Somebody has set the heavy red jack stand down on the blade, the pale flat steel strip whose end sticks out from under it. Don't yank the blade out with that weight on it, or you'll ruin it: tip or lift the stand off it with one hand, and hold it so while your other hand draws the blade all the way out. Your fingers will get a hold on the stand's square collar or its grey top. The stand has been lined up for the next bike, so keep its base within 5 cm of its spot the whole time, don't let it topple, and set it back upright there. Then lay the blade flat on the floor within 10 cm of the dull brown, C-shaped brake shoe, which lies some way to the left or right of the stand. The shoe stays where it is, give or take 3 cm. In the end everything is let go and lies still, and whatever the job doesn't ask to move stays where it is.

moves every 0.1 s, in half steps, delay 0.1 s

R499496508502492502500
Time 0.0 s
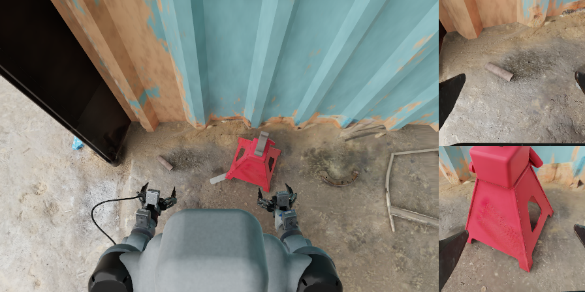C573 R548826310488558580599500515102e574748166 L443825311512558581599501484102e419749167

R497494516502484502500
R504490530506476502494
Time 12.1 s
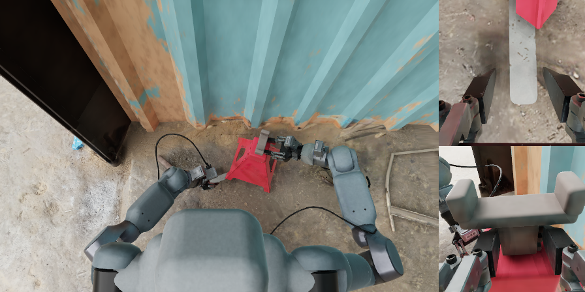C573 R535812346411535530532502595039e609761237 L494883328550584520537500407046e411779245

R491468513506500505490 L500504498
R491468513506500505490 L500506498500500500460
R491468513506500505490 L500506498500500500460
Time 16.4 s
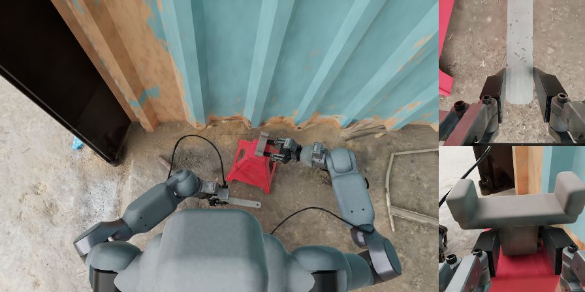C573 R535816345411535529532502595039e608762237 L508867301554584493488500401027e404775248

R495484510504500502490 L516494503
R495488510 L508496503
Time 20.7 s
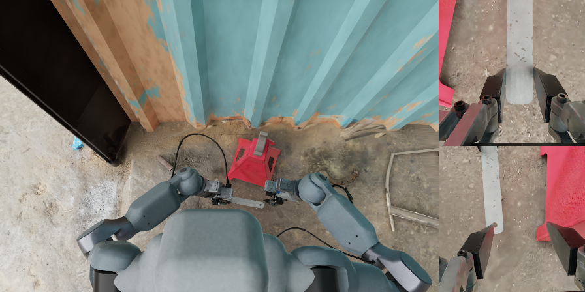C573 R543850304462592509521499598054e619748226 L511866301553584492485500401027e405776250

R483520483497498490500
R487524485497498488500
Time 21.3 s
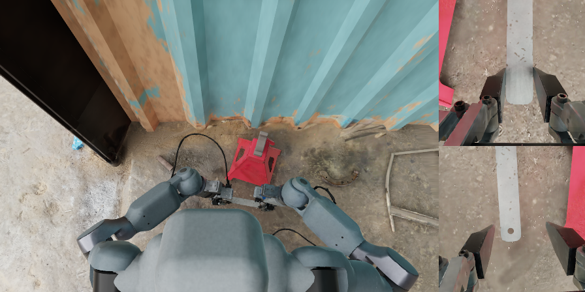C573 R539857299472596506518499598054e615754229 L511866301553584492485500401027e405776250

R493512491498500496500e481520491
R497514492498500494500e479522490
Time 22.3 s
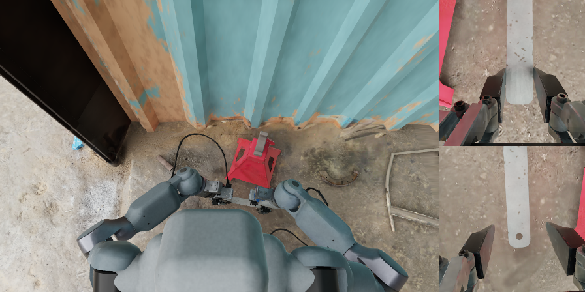C573 R537860297476597505518499598054e611759227 L511866301553584492485500401027e405776250

R502506498498500500495
R502512498500500500495
R502518500500500500494
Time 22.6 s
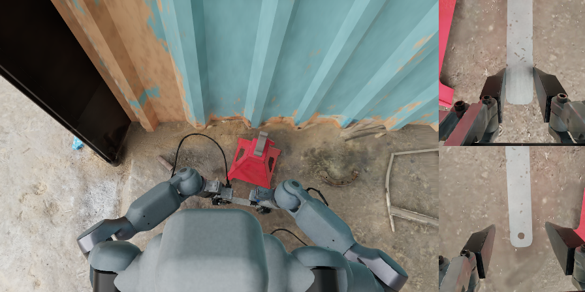C573 R537861296476597504518500598051e611759227 L511866301553584492485500401027e405776250

R502520498
R502518500e478520482
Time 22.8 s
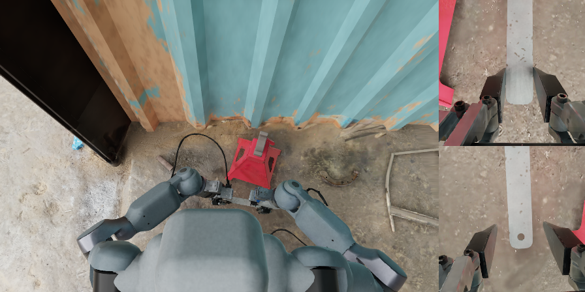C573 R537863296476597504518500598048e610760227 L511866301553584492485500401027e405776250

R500516500500500498495e476522478
R498516496
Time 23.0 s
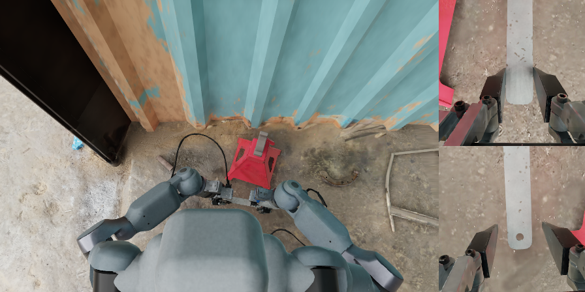C573 R538865296477597504517500599046e608761225 L511866301553584492485500401027e405776250

R502514500
R502512500
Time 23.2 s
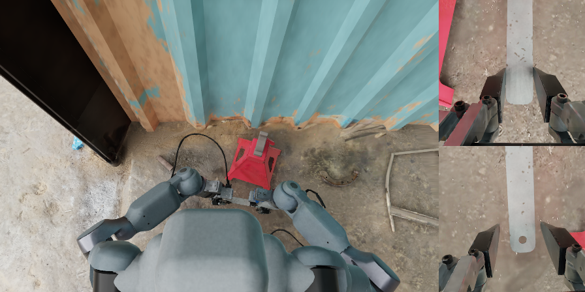C573 R537866296477597504517500598043e607763225 L511866301553584492485500401027e405776250

R502508500502502500460e485510483
R500504500502502500460e482512479
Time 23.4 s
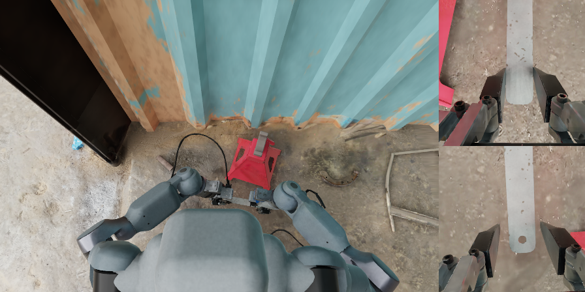C573 R538867296477597504518500598036e606763224 L511866301553584492485500401027e405776250

R498502496498500502470
R498500498498500502474
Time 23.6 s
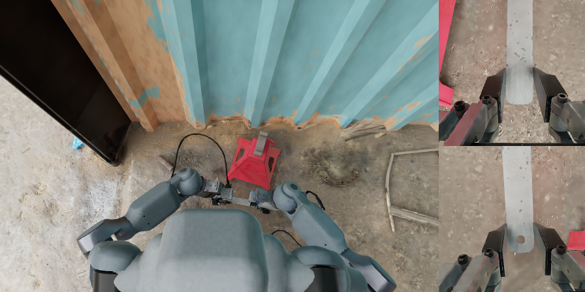C573 R538868296477597505518499598027e604764222 L511866301553584492485500401027e405776250

R498500498500500500474
R498500498500500500474
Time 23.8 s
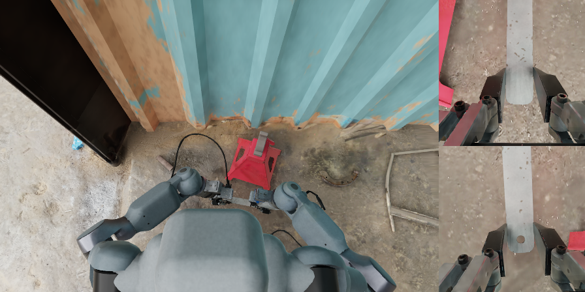C573 R538868296477597505518499598027e604764222 L511866301553584492485500401027e405776250

hold
hold
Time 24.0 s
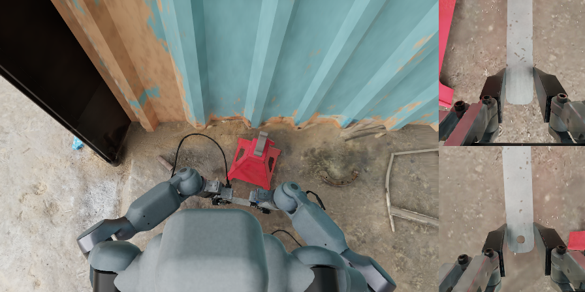C573 R538868296477597505518499598027e604764222 L511866301553584492485500401027e405776250

L500500500500500500529
L500500500500500500529
L500500500500500500525
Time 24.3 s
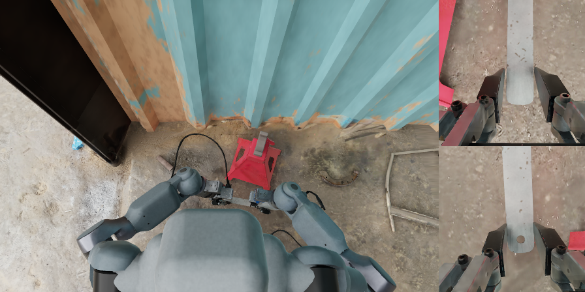C573 R538868296477597505518499598027e604764222 L511866301553584492485500401039e405776250

Re494506495 L500500500500500500508
R524500504e499500486 L496488500
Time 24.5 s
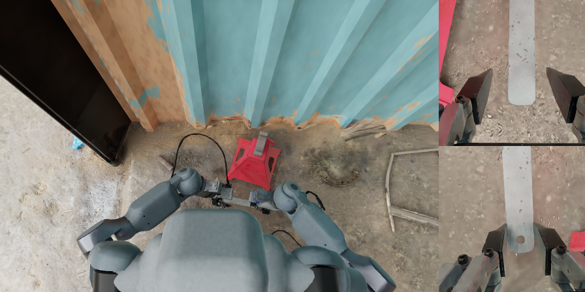C573 R538868296477597505518500598027e604764222 L511866301553584492485500401054e405776250

R549500506500502500490 L490474501
R573504508 L486464501
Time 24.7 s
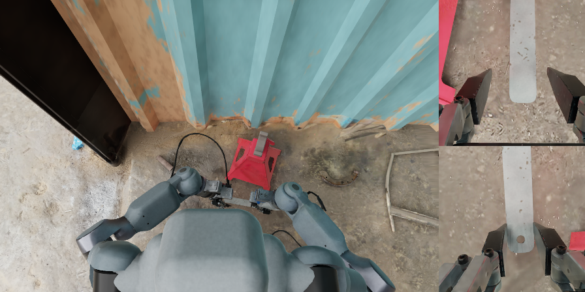C573 R540868296476597505518500598027e604764220 L510864301553584492485500401055e404775250

R579504508500504498490 L486460501
R579504510 L488460501
